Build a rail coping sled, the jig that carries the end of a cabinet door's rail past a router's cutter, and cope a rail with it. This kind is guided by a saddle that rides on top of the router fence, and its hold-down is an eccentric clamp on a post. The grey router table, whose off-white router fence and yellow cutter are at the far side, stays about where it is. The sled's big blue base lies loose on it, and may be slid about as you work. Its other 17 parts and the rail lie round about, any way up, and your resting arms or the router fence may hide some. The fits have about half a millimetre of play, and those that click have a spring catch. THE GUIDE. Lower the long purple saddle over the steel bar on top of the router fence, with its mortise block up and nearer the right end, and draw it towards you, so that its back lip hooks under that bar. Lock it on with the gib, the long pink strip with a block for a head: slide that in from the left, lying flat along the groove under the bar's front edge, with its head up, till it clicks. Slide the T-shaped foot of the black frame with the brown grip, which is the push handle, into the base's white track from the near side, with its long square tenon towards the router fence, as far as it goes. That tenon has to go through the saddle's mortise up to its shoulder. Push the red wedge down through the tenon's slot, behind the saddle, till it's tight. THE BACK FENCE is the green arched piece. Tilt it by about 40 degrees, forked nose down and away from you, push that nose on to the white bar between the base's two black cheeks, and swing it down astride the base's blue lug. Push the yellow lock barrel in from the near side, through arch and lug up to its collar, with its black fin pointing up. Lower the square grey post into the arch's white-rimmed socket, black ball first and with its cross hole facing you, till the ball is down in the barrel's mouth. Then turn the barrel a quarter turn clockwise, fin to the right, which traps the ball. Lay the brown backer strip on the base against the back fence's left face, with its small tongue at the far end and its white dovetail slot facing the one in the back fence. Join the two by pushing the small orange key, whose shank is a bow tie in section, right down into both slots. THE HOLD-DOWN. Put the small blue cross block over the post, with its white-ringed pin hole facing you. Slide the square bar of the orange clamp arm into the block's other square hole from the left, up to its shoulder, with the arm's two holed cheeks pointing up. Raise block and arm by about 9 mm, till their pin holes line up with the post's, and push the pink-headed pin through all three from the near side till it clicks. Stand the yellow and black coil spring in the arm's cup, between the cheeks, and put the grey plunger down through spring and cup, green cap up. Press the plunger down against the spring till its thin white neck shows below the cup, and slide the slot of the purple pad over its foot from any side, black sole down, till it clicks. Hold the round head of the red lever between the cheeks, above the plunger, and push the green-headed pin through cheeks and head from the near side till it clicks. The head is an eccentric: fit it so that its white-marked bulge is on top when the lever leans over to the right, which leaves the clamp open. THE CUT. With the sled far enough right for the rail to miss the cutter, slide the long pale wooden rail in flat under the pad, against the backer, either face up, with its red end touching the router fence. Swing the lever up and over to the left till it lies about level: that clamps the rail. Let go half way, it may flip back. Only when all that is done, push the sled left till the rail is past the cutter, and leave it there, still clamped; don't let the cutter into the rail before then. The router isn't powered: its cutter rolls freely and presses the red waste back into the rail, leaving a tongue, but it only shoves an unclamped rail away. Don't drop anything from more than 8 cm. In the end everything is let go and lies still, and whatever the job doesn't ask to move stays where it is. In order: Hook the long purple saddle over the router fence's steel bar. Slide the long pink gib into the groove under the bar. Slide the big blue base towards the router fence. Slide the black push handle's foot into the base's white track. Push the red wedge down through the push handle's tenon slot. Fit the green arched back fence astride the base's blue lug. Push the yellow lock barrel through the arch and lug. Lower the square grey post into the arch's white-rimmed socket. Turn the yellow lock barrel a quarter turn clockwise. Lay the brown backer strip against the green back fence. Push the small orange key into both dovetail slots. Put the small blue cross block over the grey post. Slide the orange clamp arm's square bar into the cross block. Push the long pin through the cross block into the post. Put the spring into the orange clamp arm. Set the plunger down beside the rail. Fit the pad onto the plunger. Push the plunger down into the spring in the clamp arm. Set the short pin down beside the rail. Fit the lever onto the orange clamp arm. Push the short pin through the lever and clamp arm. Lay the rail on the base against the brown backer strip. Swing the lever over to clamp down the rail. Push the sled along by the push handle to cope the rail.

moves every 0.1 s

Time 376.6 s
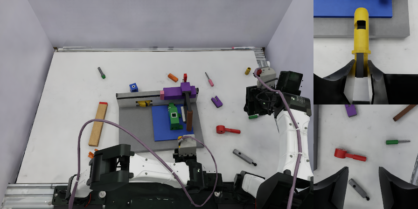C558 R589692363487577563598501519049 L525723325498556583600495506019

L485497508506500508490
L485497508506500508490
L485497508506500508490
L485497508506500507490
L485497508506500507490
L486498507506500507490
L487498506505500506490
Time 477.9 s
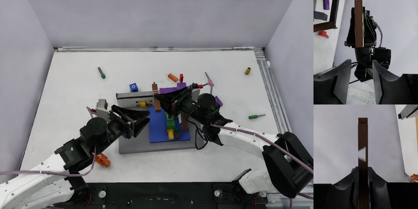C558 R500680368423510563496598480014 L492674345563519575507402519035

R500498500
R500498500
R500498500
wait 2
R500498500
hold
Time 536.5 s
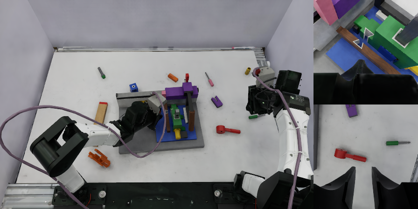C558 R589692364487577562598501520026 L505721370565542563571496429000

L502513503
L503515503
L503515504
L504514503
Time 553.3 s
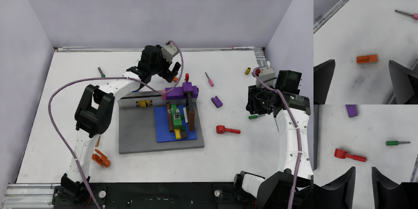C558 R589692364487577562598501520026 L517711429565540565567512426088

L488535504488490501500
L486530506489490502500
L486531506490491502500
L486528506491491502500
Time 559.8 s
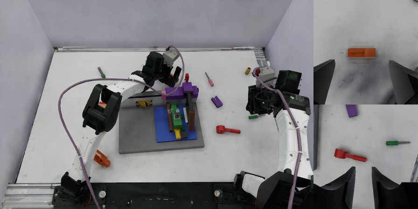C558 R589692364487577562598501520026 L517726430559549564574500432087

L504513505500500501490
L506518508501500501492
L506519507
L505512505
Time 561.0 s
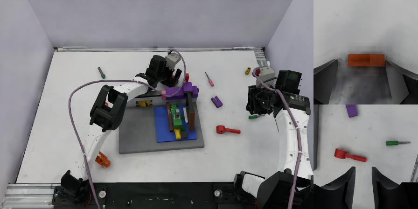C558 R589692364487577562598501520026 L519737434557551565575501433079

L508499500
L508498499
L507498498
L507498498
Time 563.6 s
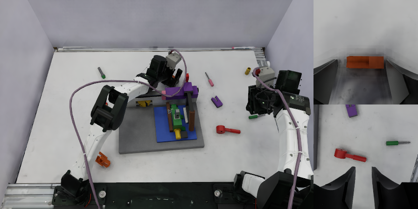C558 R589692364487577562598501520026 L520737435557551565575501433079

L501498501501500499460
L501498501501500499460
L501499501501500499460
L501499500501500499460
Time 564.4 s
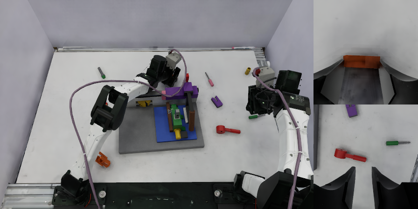C558 R589692364487577562598501520026 L520736435557550565575502433055

hold
hold
L499502498
L499502499
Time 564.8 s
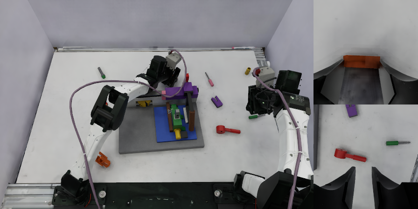C558 R589692364487577562598501520026 L520737435557549565575502433055

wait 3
L499490500
L500482500
L499475500
L499468500
L497467500499498500490
L494466501499496500490
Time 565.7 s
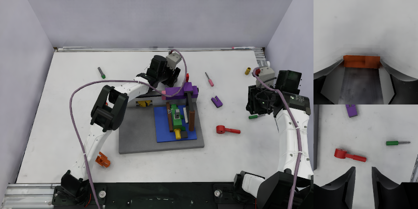C558 R589692364487577562598501520026 L520737435557551565575501433055

L488466504498492500490
L482466505498487499490
L474467508497481499490
L468467509496477499490
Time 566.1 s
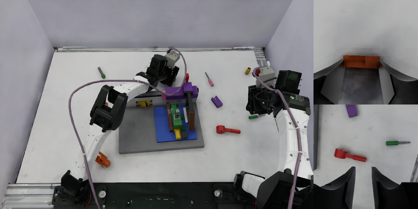C558 R589692364487577562598501520026 L517736435550554568581500441055

L463469508496474499490
L459471508495471499490
L454473509496470499490
L451475510496468499490
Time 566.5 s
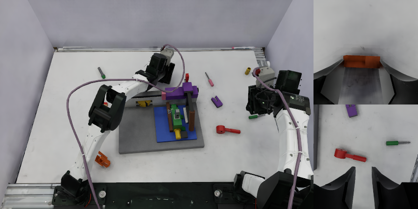C558 R589692364487577562598501520026 L509735436533558575592499461055

L448476512498468499490
L446475512499467499490
L447473512500467499490
L447471512502467500490
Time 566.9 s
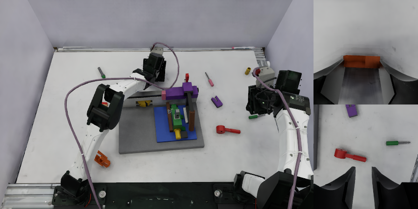C558 R589692364487577562598501520026 L497737439511561579599499487055

L449470511503467500490
L449470511504468500490
L450471512505469500490
L452474511505470501490
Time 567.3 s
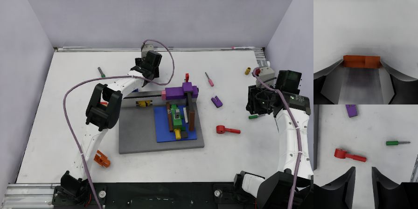C558 R589692364487577562598501520026 L486734441490559580599500513055

L453478510505472502490
L455484507504474502490
L457494504503476503490
L458501502501477504490
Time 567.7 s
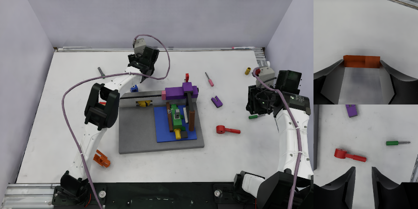C558 R589692364487577562598501520026 L478728444474554580595498533055

L461503502501479505490
L464503501501481505490
L466502500501483505490
L469500500501485504490
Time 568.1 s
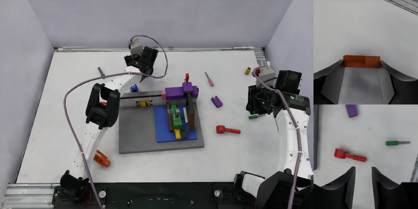C558 R589692364487577562598501520026 L472729445462552577589499545055

L473503501501487504490
L476507500500490503490
L479508499499492503490
L482509498499493503490
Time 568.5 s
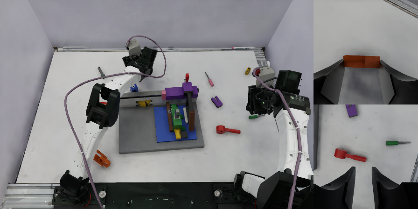C558 R589692364487577562598501520026 L470730445458550576587498549055

L483510498499494503490
L484512498499494503490
L484514498499495503490
L485515498498495503490
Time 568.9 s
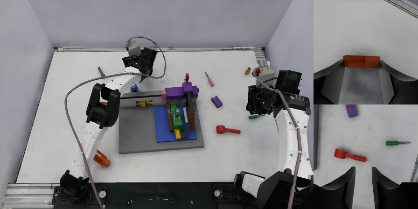C558 R589692364487577562598501520026 L469731445457550575586498550055

L485516498498495503490
L485512499498495503490
L485508499499495503490
L485504499500495503490
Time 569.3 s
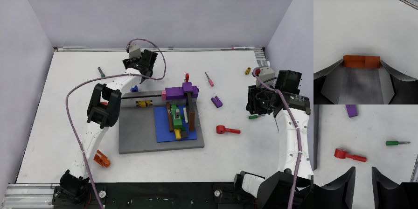C558 R589692364487577562598501520026 L469734445457551575586499550055

L485502500500495503490
L485502499500495503490
L485503498499495503490
L485503498499496503490
L485503498499496503490
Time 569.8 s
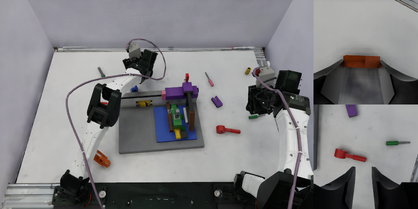C558 R589692364487577562598501520026 L469734445457550575586498550055

L485503498499496503490
L485502498499496503490
L485501499499496503490
L485501498499496503490
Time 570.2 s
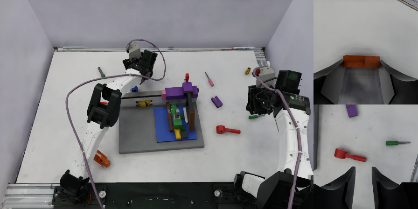C558 R589692364487577562598501520026 L469735445457550575586498551055

L485501498498496503490
L485501498498496503490
L485500498498496503490
L485500498498496503490
L485501498498496503490
L485501498498496503490
L485501498498496503490
L485501498498496503490
L485500498498496503490
L486500498499496503490
L490500498499496502490
L494500498499497502490
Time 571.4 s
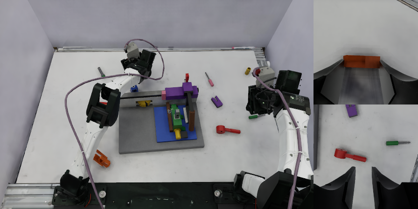C558 R589692364487577562598501520026 L467735445455550574585500552055

L496500498
L496500498
L497503499
L497505499
L497506499
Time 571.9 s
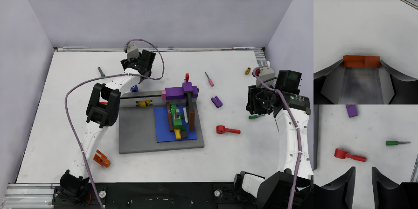C558 R589692364487577562598501520026 L466735445454550573585500553055

L497509500
L497511500
L498510500
L498507500
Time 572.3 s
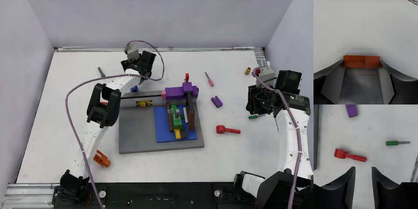C558 R589692364487577562598501520026 L466737445454550573585501553055

L498505500
L498505500
L498505500
L498505500
L498505500
L498505500
L498505500
L498505500
L499505499
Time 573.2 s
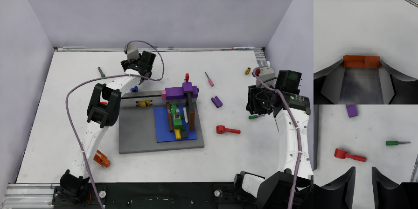C558 R589692364487577562598501520026 L466737445453549573584501554055

L499505499
L500505499
L500505498
L500505498
L500505498
L500505498
L500505498
L500505498
L500505498
L500505498
L500505498
L500505498
L500505498
L500505498
L500500500500500500490
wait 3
L500496502501500500490
L500491503503499499490
L501487505504499499490
L501482507506499499490
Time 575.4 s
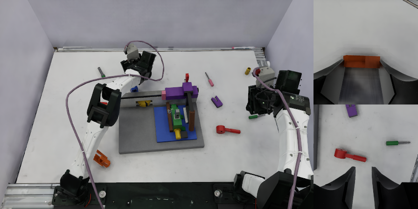C558 R589692364487577562598501520026 L466737445452548573584500555055

L501482507506499499524
L501483506505499499524
L501483506505499499523
L501483506505499499500
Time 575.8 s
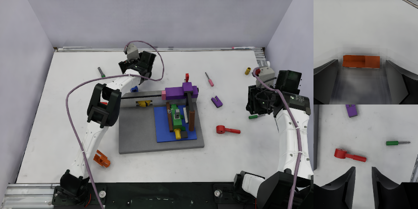C558 R589692364487577562598501520026 L466737445452548573584500555077

L500482506505499499500
L500482506505499499500
L501483506505499499500
L501483506505499499500
L501483506505499499500
L500474505505499499500
L500465504504499499500
L500458503503499500500
L499451501
L498455500501501500500
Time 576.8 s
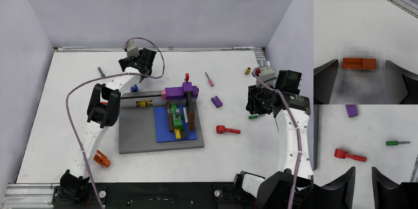C558 R589692364487577562598501520026 L466733446452548573584500555078

L497462497499503500500
L497464498497507500500
L498461500495512498500
L498460501493517498474
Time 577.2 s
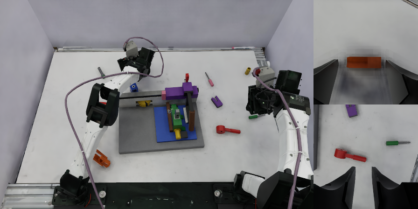C558 R589692364487577562598501520026 L464734445455553572586504551074

L498460500491521497474
L499463498490525498481
L501468496490527498500
L503471494490530498500
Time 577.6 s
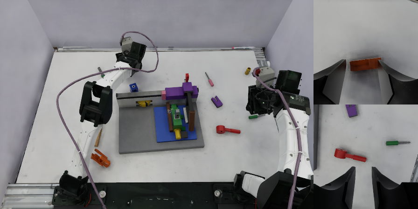C558 R589692364487577562598501520026 L462731446469562572594507535052

L505472494491531498500
L506471495493532497500
L506469496494532497500
L506468496496533496500
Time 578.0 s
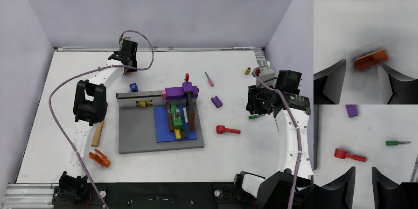C558 R589692364487577562598501520026 L460732445488571569599507510052

L506467496498533496500
L506466495500534495500
L506465494502534495500
L507464495504535494500
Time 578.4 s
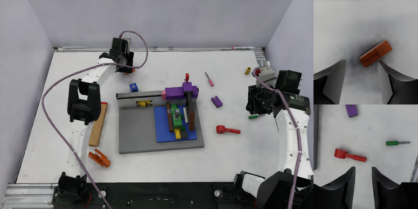C558 R589692364487577562598501520026 L458733443508576565599503485052

L508464496506535494500
L509463497508535493500
L510463497510535493500
L510462497512534492500
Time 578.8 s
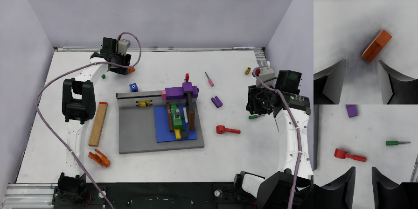C558 R589692364487577562598501520026 L457734442528576559591497460052

L510460498514533491500
L511458499515532491500
L511456500517531490500
L512456501518529491500
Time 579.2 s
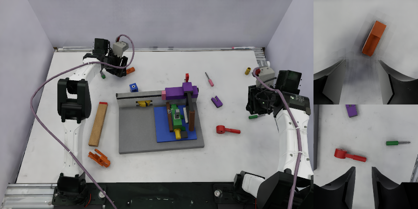C558 R589692364487577562598501520026 L456734441546571553579493440052

L512459500518527491500
L512461499518525491500
L511463498517523491500
L510464498516521491500
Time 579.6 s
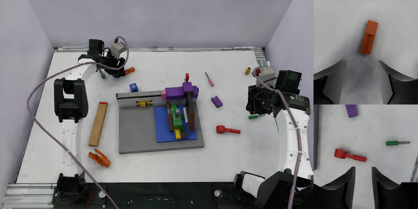C558 R589692364487577562598501520026 L456732441559564549568494427052

L510463499516519492500
L510465499515517492500
L510468498514516493500
L510470498513514493500
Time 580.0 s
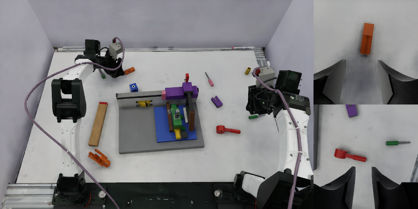C558 R589692364487577562598501520026 L456730441567558547560497420052

L510471498512513494500
L511476499510511495500
L512479500509509495500
L513482501508508496500
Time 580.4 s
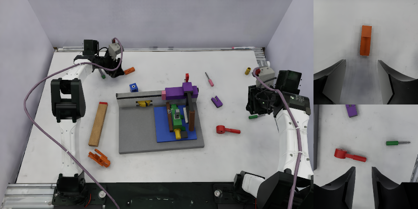C558 R589692364487577562598501520026 L456729441570555546556499417052

L513483501507507496500
L513486501506506496500
L514489501506506496500
L514489500505506496500
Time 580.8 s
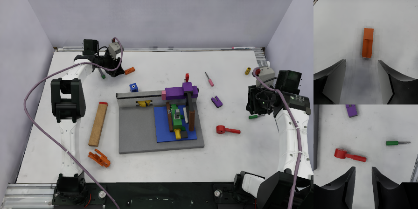C558 R589692364487577562598501520026 L456729442570553548556501417052

L514490499504507496500
L514491497503507496500
L514491497503507496500
L514490497503506496500
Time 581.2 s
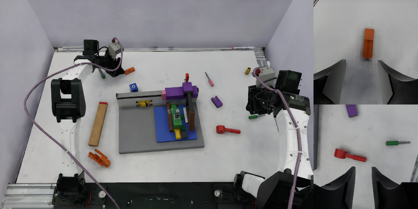C558 R589692364487577562598501520026 L456729442570553548556501417052

L514489497504506496500
L513489497504506497500
L513489497504506497500
L513489496503506497500
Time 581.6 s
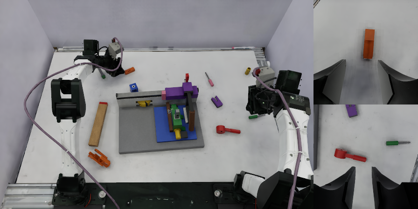C558 R589692364487577562598501520026 L456729442570553548556501417052

L514489496503506497500
L513490496503506497500
L514489496503506497500
L513489496503506497500
L513489496503506497500
L513489496503506497500
L513489496503506497500
L513489496503506497500
L511490497503506497500
L508491498503505497500
L506492499502503498500
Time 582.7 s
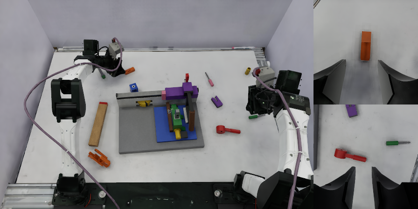C558 R589692364487577562598501520026 L457728442573551546553501415052

L505493499502502499500
L504493500
L503493500
L503494500
L503493500
L504493500
L504493500
L504493500
L504493500
L503493500
L503493500
